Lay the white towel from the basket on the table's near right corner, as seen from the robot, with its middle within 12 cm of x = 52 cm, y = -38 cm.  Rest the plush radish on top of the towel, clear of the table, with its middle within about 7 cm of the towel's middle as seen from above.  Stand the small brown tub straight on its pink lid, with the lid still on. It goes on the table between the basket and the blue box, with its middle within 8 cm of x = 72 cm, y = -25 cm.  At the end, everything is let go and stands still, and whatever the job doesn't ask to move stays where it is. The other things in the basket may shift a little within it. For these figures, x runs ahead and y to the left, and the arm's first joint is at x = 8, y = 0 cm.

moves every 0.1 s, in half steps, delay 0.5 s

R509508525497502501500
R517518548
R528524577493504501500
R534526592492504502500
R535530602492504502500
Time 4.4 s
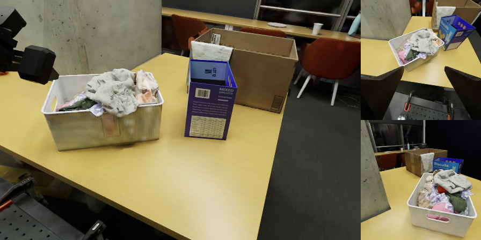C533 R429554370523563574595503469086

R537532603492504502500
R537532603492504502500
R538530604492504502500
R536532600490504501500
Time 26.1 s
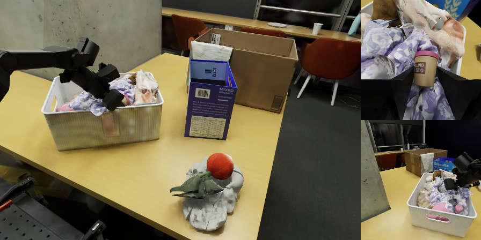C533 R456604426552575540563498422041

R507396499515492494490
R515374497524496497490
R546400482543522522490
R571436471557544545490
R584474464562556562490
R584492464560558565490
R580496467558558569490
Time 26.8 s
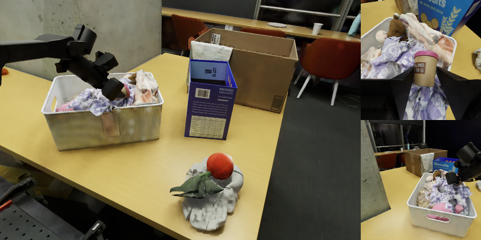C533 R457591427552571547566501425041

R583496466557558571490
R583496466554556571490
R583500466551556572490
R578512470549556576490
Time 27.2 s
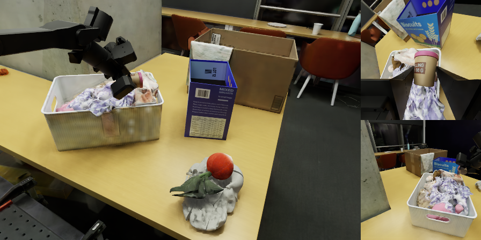C533 R471580421548567556532546417041

R574526477549556577490
R566556489546554578490
R558580498545552580490
R543606510537544573490
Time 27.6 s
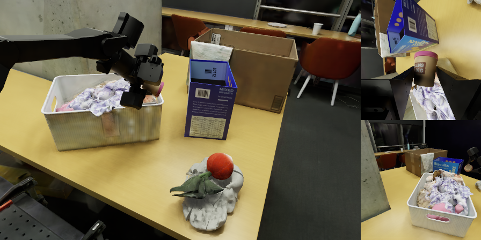C533 R488580414542566562470575441041

R532616516531538568490
R523614517522528551490
R517606514517522539490
R510596510509512521490
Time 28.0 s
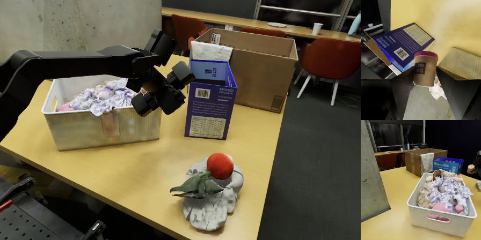C533 R502589409535565568418556488041

R501588510504506509490
R498572508
R500556504
R501538503
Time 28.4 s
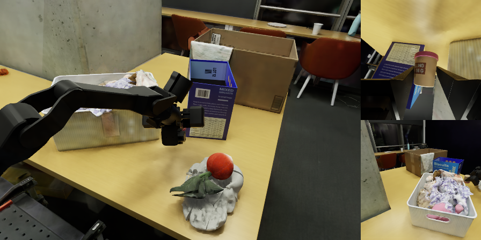C533 R507609411527564572404520518041

R502530501
R502514501
R502504501
R501504498
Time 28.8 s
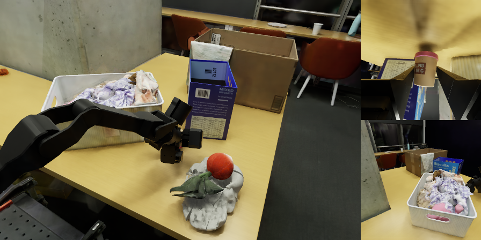C533 R507629413525564573404510524041

R501504498
R499504497
R498504499
R498504499
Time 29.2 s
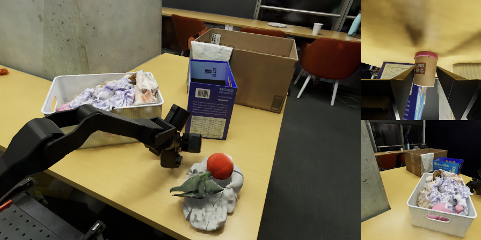C533 R508633413526563573404511524041

hold
R500502500499500502526
R499502502500500500526
R499500502500500500525
R502498501500500500506
R496476486
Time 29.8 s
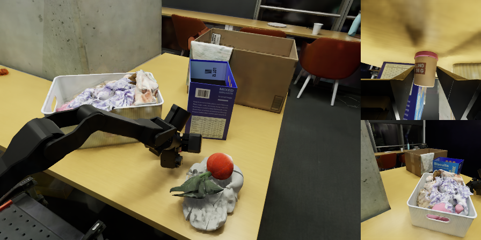C533 R508633413526563573404511524041

R491460470
R487450458
R484442455
R485440453
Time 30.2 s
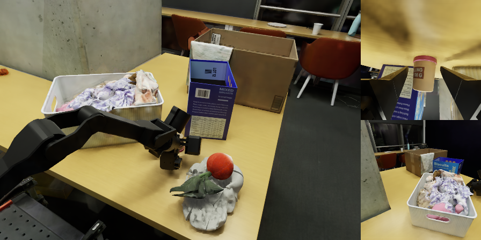C533 R507634413525564572404510525068

R484440455
R487446461
R490454469
R494474483
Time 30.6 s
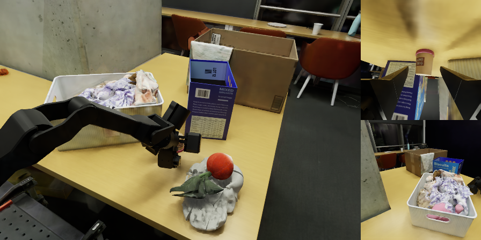C533 R506628408525564572404510525067

R496492495
hold
hold
hold
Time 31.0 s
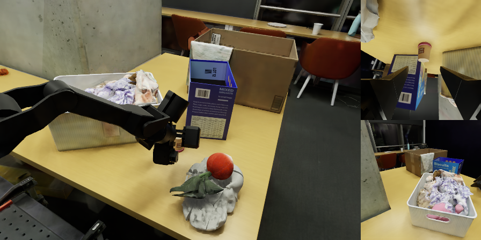C533 R503615399525564573404510525067

hold
hold
hold
hold
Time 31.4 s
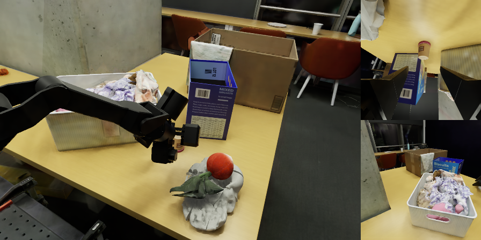C533 R502613397525564573404510525067

hold
hold
hold
hold
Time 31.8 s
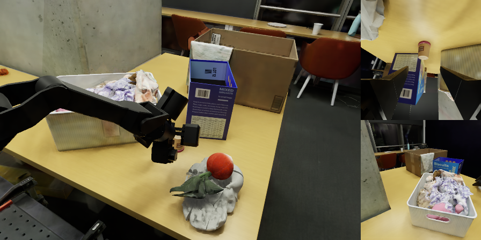C533 R502613397525564573404510525067

hold
hold
